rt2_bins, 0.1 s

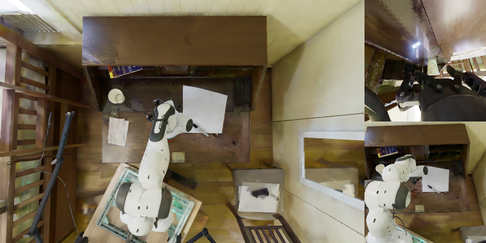R 497 277 104, -3 77 -63, -100 -2 2, 76. Camera 470 34 1458, 3 2 -100, 45 -89 0

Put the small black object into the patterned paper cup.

0 130 105 128 118 129 125 35
